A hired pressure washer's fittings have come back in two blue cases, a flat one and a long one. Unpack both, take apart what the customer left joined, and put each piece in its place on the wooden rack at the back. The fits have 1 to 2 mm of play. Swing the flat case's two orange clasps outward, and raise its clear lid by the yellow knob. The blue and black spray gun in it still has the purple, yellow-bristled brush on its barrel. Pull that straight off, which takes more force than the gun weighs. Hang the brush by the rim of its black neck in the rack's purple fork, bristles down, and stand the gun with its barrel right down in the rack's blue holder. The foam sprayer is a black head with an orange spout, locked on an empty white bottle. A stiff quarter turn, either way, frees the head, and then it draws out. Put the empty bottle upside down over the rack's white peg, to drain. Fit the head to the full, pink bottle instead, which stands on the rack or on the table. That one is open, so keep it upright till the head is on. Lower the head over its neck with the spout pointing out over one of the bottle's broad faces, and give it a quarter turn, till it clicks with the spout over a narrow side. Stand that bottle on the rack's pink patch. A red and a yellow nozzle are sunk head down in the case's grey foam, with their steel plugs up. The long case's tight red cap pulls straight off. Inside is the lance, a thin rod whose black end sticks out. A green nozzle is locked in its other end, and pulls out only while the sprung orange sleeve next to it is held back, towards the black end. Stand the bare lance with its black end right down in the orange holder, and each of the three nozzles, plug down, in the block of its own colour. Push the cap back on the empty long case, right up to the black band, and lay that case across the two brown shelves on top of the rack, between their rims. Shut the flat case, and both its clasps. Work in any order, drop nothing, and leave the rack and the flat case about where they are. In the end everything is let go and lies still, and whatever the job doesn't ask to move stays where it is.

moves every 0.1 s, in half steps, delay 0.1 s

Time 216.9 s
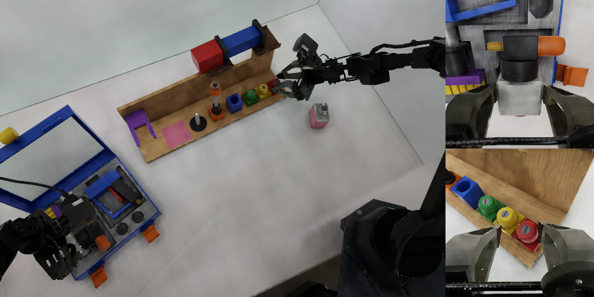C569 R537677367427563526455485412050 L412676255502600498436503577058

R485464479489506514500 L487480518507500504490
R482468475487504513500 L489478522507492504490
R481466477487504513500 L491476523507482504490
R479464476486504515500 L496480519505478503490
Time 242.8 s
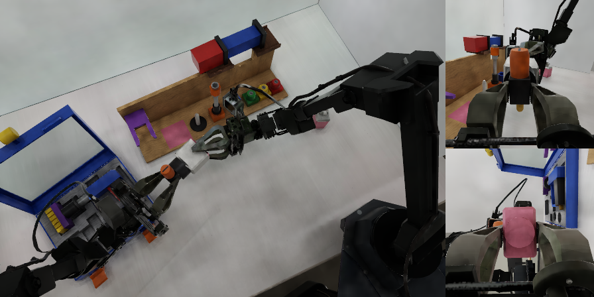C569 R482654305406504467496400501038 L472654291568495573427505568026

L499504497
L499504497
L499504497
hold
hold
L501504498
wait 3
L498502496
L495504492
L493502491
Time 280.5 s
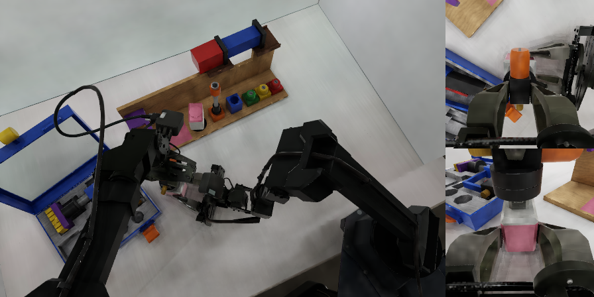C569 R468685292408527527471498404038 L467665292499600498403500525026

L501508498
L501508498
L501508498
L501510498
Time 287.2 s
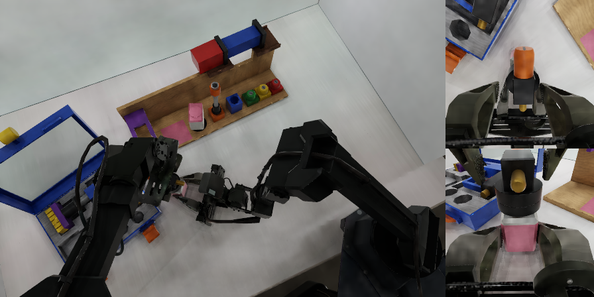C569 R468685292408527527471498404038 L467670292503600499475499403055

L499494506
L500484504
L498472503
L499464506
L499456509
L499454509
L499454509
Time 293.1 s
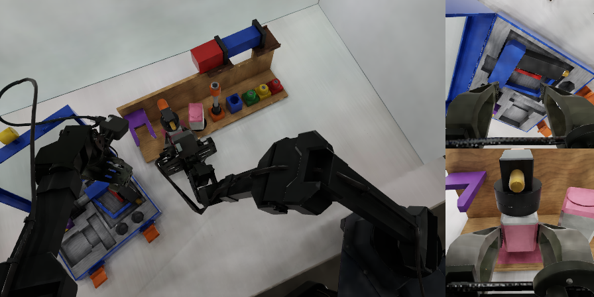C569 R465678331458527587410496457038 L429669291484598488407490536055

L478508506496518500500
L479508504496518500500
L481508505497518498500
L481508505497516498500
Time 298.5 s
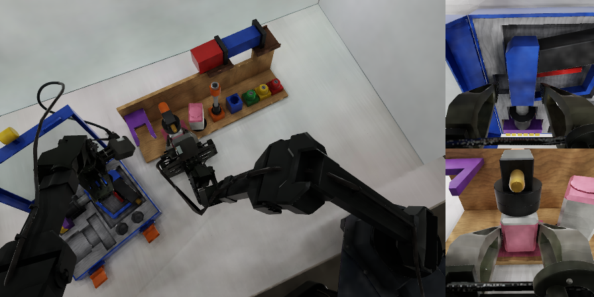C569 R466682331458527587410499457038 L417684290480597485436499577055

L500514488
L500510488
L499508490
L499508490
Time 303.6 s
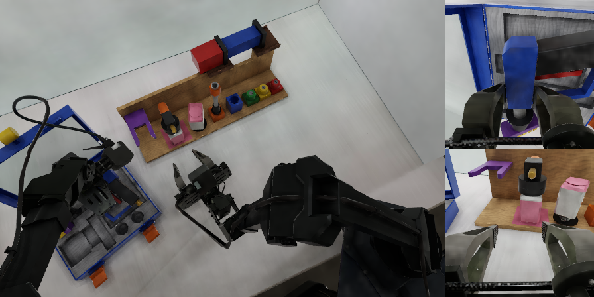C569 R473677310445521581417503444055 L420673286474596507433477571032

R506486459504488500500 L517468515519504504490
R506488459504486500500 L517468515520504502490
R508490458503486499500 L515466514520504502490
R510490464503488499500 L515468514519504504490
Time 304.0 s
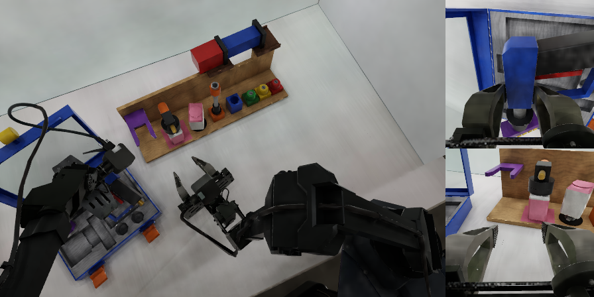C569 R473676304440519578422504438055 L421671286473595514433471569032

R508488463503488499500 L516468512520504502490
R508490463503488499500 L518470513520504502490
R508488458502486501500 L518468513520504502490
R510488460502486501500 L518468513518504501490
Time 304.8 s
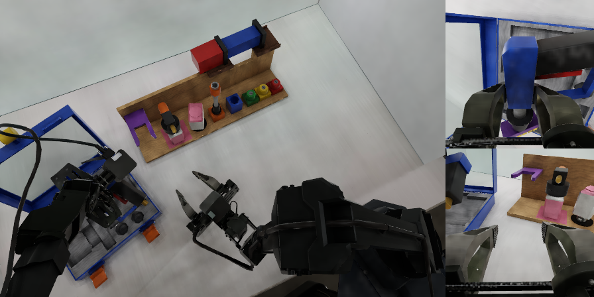C569 R475673293430517569431506428055 L425667285473592529433461563032

R509490461501486503500 L521472512519504500490
R509490461501486503500 L520470510520504498490
R509492461502486501500 L522470511520504498490
R509492461502486501500 L520470510520504498490
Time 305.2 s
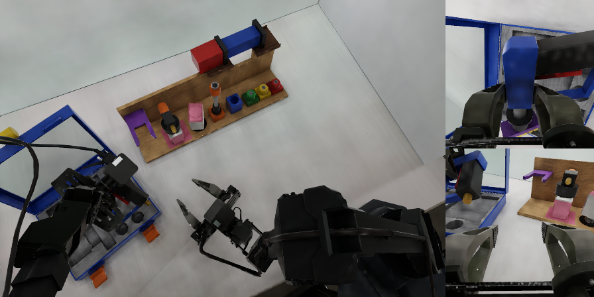C569 R476672287424516564436505423055 L427665284474590536432456560032

R510492460502486501500 L520472510519504500490
R510492464502488501500 L519474511517504499490
R509492466500488500500 L520474510517506499490
R507492465499486502500 L523472509518506497490
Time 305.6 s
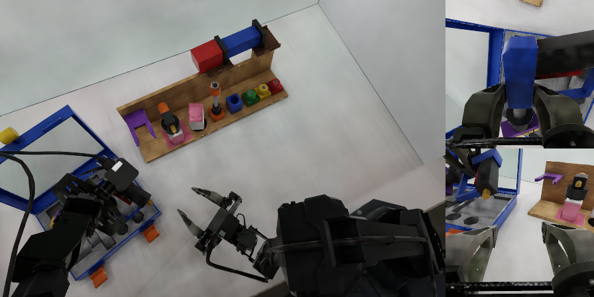C569 R476671281420514558442505419055 L429663283476587543432453556032

R506490462500486504500 L523470509521504496490
R507492460500486504500 L523472509519502495490
R507494460501484503500 L523472509519504495490
R508496463501486503500 L521474508519504495490
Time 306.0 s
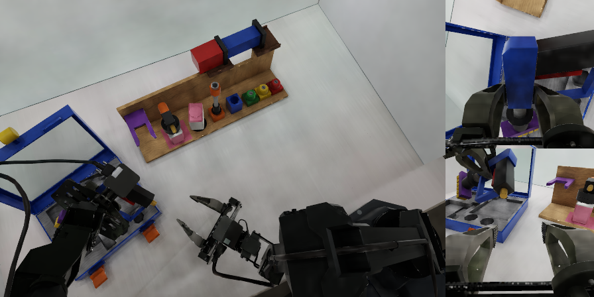C569 R476669275415511552448503414055 L431661283478583551431450552032

R507498465500486504500 L525472505522504494490
R504500463498484508500 L527470505523504493490
R501502463498482508500 L530468504524504491490
R500506465498482508500 L528468503524504491490
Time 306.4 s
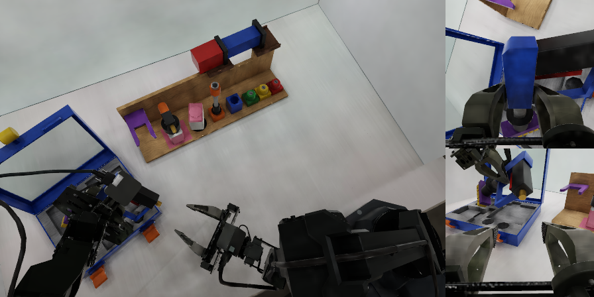C569 R474667270410506544456499410055 L435658282482579559429448548032

R504508477498488503500 L530470501526504488490
R507510488 L531470500527504486490
R509512493 L531468500527504486490
R509514496 L525474501521504489490
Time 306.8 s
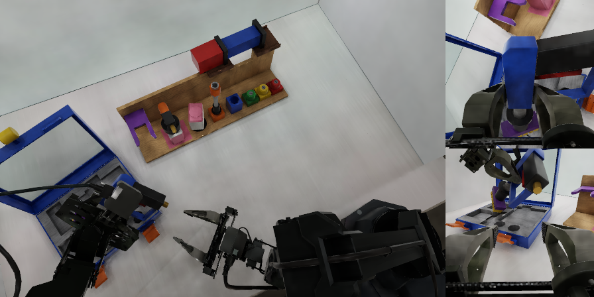C569 R474666267408503538462496408055 L440655281489571569425448542032

R510512499 L525474501520504486490
R508508498 L527474498521504485490
R505506496 L530472497524506484490
R507506497 L526476499519504488490
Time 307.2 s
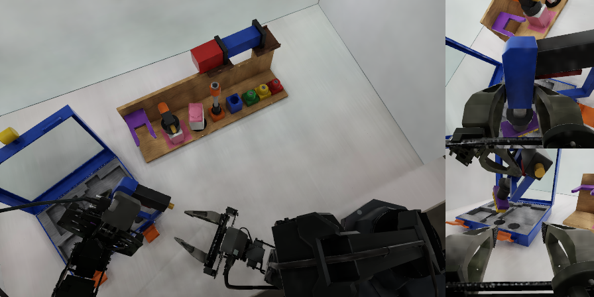C569 R474667266408503538462497408055 L444652279496564577421451537032

R504502498 L526478499518504485490
L528478496518504481490
L531476495521506477490
L523478497516504484490
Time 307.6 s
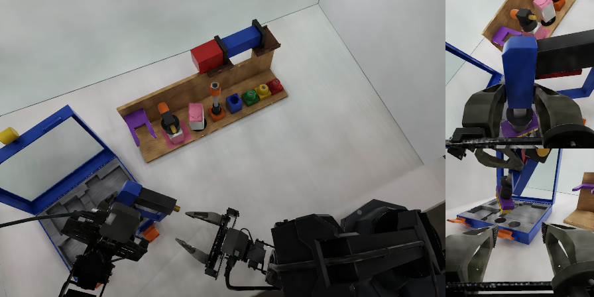C569 R475668266407504538462497407055 L448650278503557582417456534032

L524482498515504483490
L527482498516504481490
L528480496517506480490
L522484499512504484490
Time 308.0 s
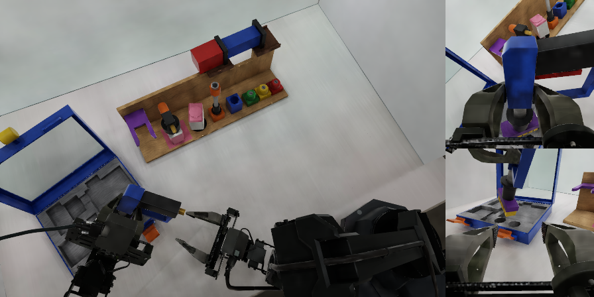C569 R475668266407504538462497408055 L452647276510549587413462532032

L520488498510504483490
L523492497510506480490
L524492495510506480490
L521494496509506482490
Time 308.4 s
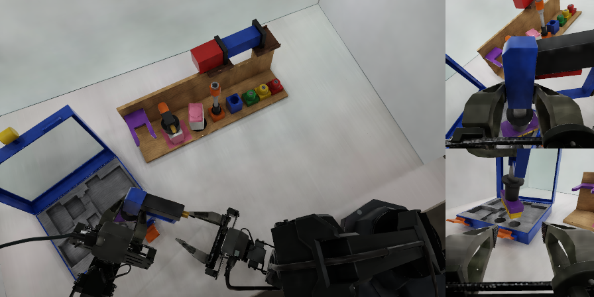C569 R475668266408504538462497408055 L455645275517543589410470531032

L518496497506504485490
L515498498505504487490
L515498498505504484490
L515498498505504484490
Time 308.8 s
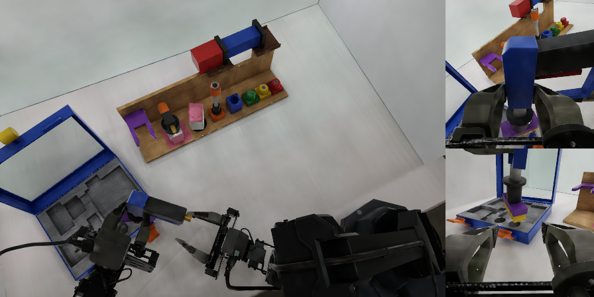C569 R475668266408504538462497408055 L458644274522538590408477532032

L514498497504504486490
L514500497504504486490
L514498499505504487490
L512498500504502489490
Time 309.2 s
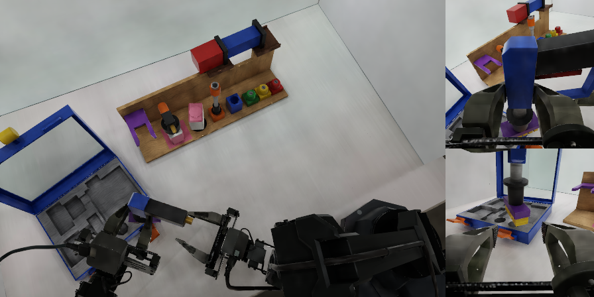C569 R475668266408504538462497408055 L460644273526534590407484533032

L513498498503502488490
L513500498502502485490
L514500497502504485490
L514500497505504484490
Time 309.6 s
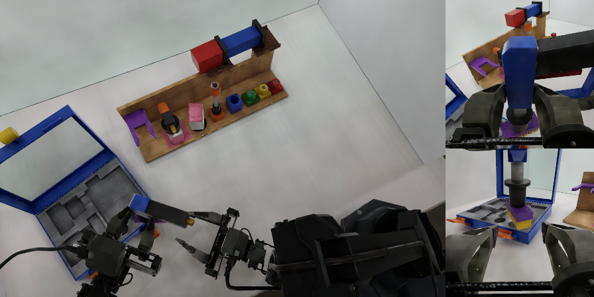C569 R475668266408504538462497408055 L462644273529531590406490534032

L514500497505504484490
L514500497503504483490
L510500499502504489490
L507500500501502494490
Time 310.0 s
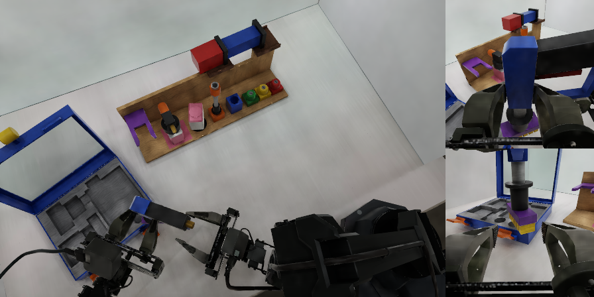C569 R475668266408504538462497408055 L463644272533527590406498535032

L504500500
L506500501
L506502501
L504500500
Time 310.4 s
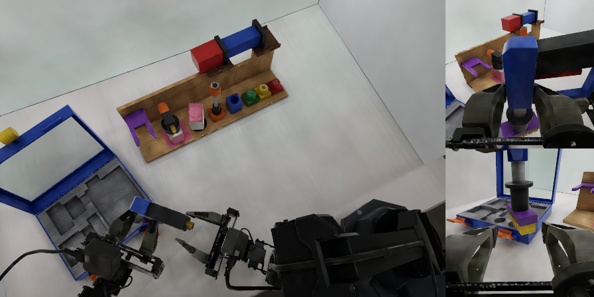C569 R475668266408504538462497408055 L463644272533526590406499535032

L504500500
L504500500
hold
hold
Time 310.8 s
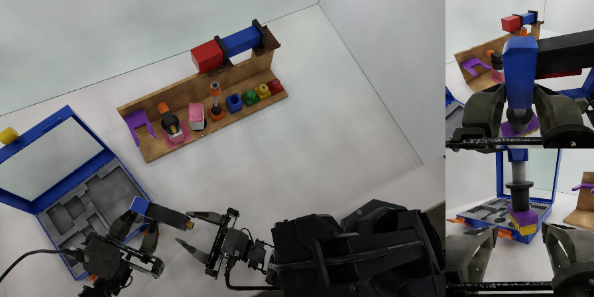C569 R475668266408504538462497408055 L463644272534526591406500535032

R498502508500486500500
R496502514501472498500
R497502528501466498500
R497502533501464498500
R497500524500460500500
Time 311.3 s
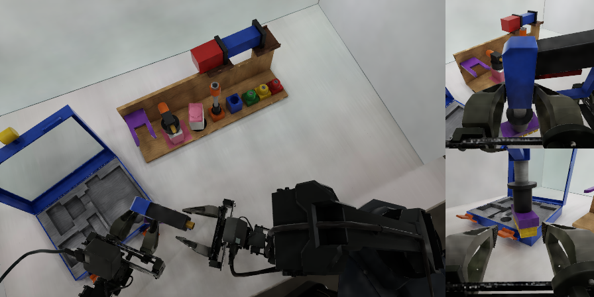C569 R473668269402505519481498402055 L464644272534526590406500535032

R498500520501458498500
R498500511500472500500
R494494506501488503500
R477496496502494504500
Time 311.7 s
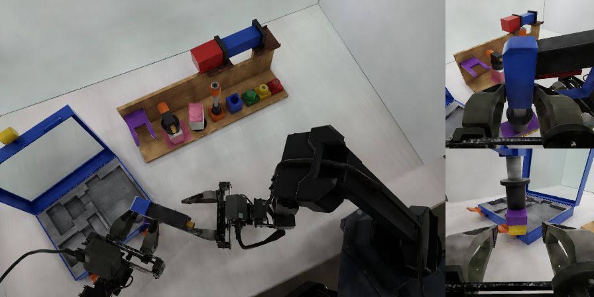C569 R474669272400506504496497400055 L464644272534526590406500535032

R462498498
R455498497
R459498499
R465498500
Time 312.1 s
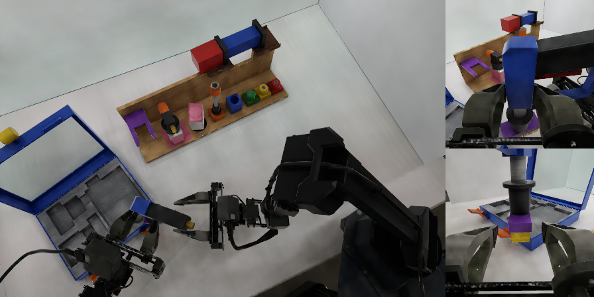C569 R469669271400506502498499400055 L464644272534526590406500535032

R476498502
R478498501
R478498501
R477498500
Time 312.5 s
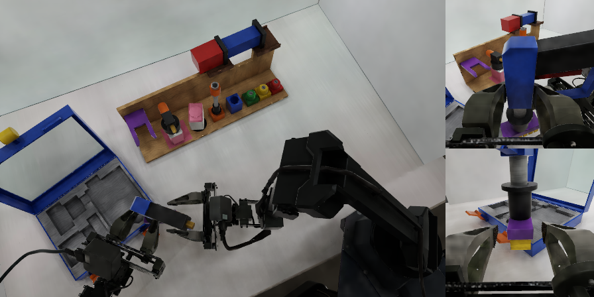C569 R466669271400506502498499400055 L464644272534526590406500535032

R476500502
R477500500
R480500502
R487500502
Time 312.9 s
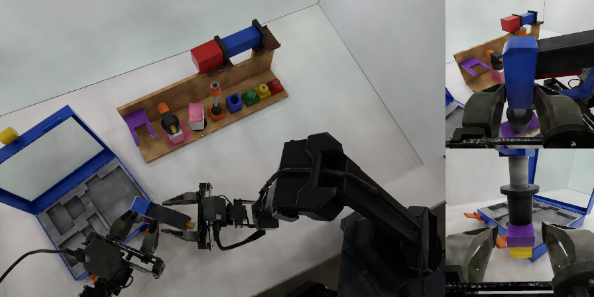C569 R463669271400505502498499400055 L464644272534526590406500535032

R492500502
R493500500
R493500500
R493500500
R495500501
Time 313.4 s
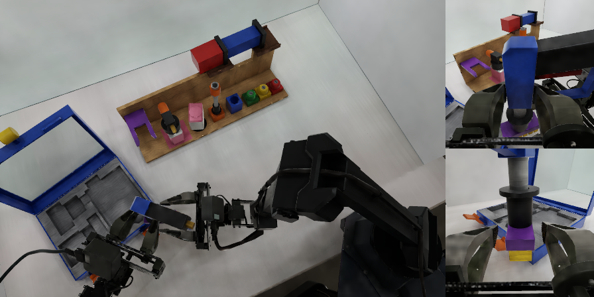C569 R462668271400505502498499400055 L464644272534526590406500535032

hold
R500504500
R501504498
hold
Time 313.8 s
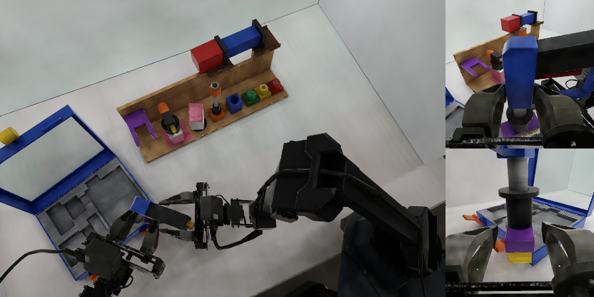C569 R462669271400505502498499400055 L464644272534526590406500535032

hold
hold
hold
R500500500500500500460
R500500500500500500460
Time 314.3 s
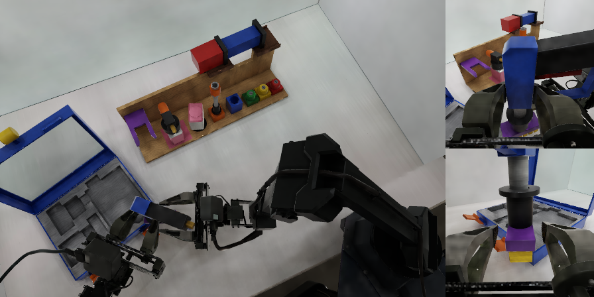C569 R462669271400505502498499400048 L464644272534526590406500535032

R500500500500500500460
R500500500500500500472
R500500500500500500472
R500500500500500500472
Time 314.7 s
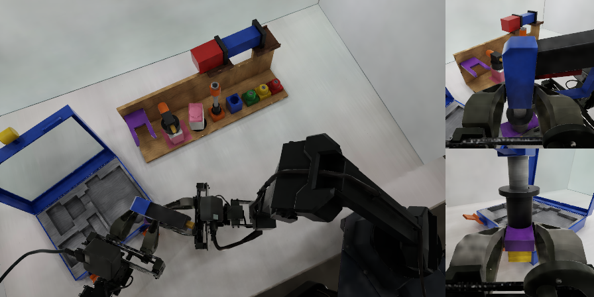C569 R462669271400505502498499400030 L464644272534526590406500535032

L500496500
L500490500
L500486500
L500482500
L502478501
L501478503
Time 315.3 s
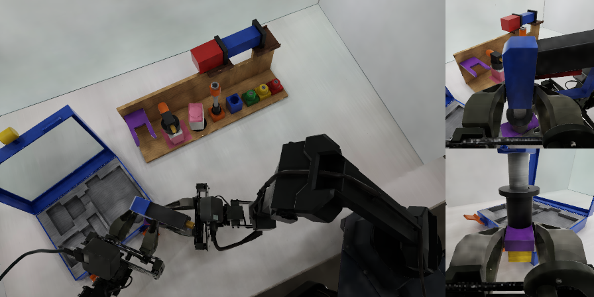C569 R461669271400505501499499400030 L464643272534527590406500535032

R502500504 L499476502
L502476501
L499478502
L501480503
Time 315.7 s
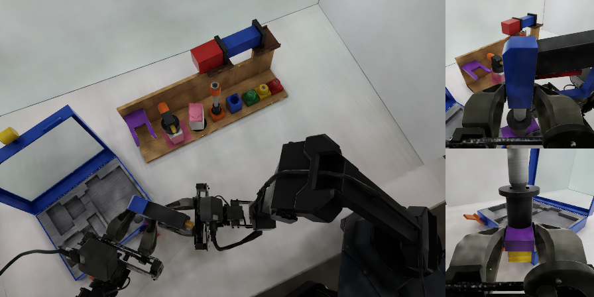C569 R461669271400505501499499400030 L464639272534526590406500535032

L498482503
L499482502
L501482503
L500482504
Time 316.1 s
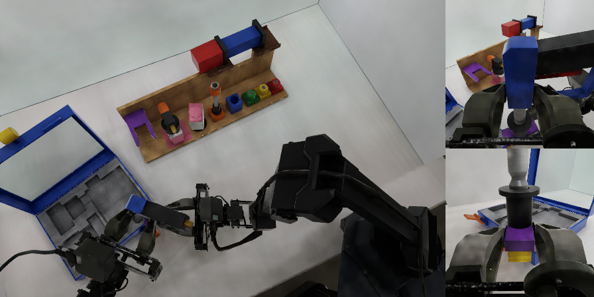C569 R461669271400505501499499400030 L464637271534526590406500535032

L500484504
L500486504
L499484506
L499482506
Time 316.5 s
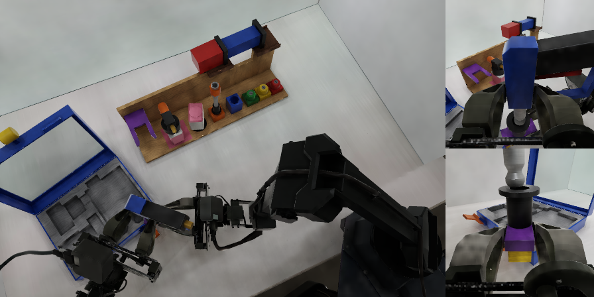C569 R461669271400505502498498400030 L464636271534527590406501535032

L499482506
L499482506
L497482505
L499480506
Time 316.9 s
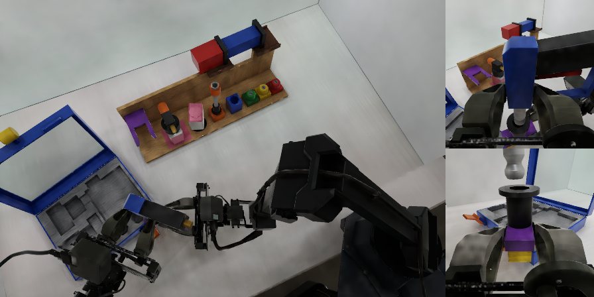C569 R462669271400505502498498400030 L464634271534527590406501535032

L496486507
L496490507
L496492507
L496492507
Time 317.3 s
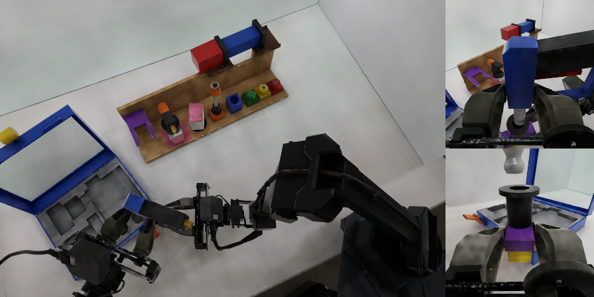C569 R462669271400505502498498400030 L464633271534527590407500536032

L496492507
L496492507
L497494505
L498496503
hold
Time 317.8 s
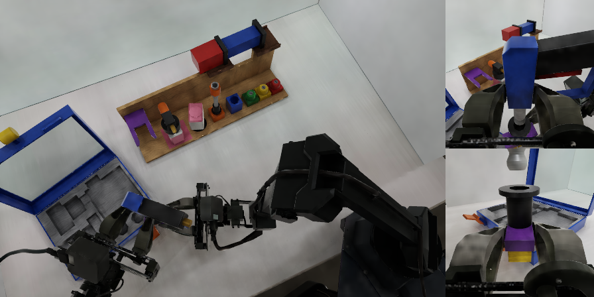C569 R462669271400505502498498400030 L464632272534526590406500535032

hold
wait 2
R494504526504514498490
R489508549507528497490
R486512566509538496490
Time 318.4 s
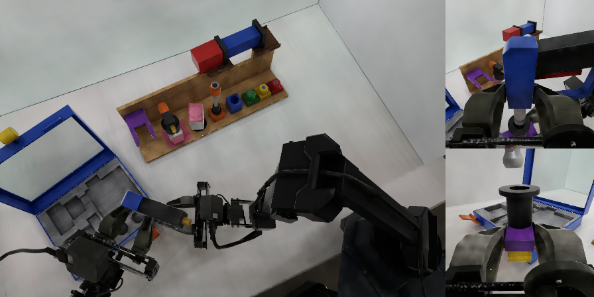C569 R462669274400506507493499400030 L464632272534526591406500535032

R482512566509540496490
R480516565509540496490
R480520565507540497490
R482526566504540498490
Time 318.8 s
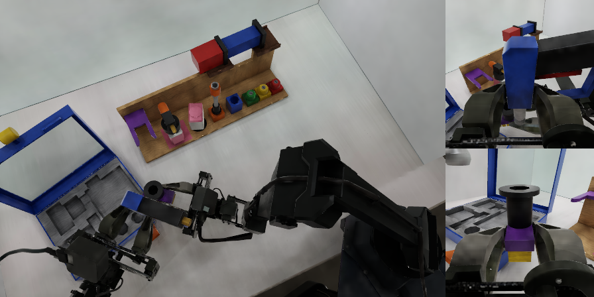C569 R459670287405506531469504405030 L464632272534526591406500535032

R482526566504540498490
R483524564503540499490
R483524560502538501490
R486518536499526502490
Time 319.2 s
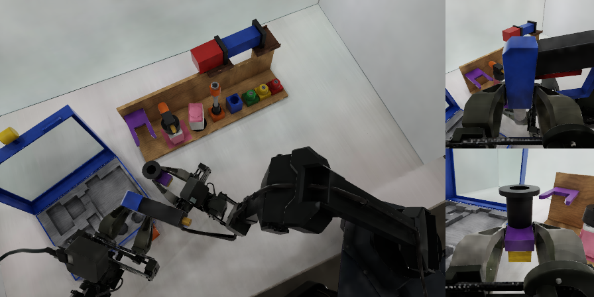C569 R457672299416505554446506416030 L464632272534526591406500535032

R485516528498522503490
R485516528498522503490
R484516530499522502490
R487514518499516502490
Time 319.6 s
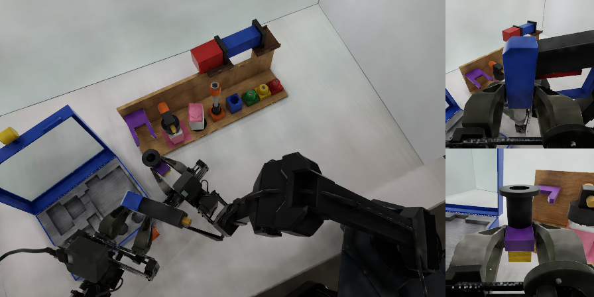C569 R456673307426504567433503426030 L464632272534526591406500535032

R486512512497512501490
R486512508496510502490
R486512508499510502490
R486512508499510502490
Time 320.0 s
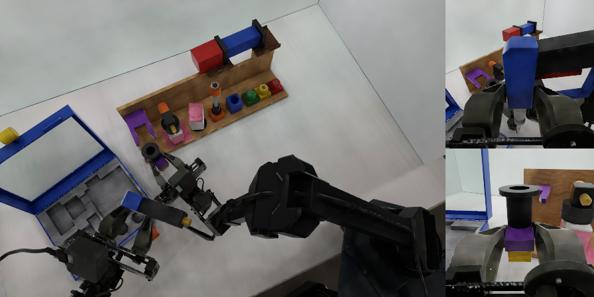C569 R455674310432503573427501432030 L464632272534526591406500535032

R486510508498510503490
R486510508496510502490
R488510504497506501490
R488508497
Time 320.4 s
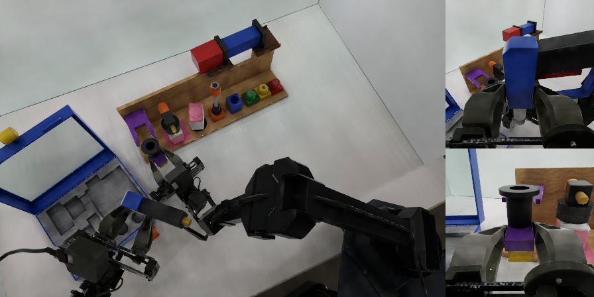C569 R454674313438503578422498438030 L464632272534526591406500535032

R488510493
R491510492
R491508492
R492506493
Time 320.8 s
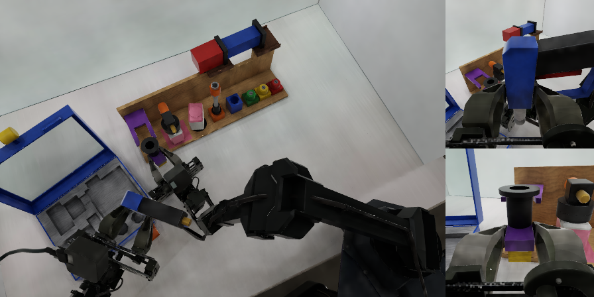C569 R454675314438503579421498438030 L464632272534526591406500535032

R496504495
hold
hold
hold
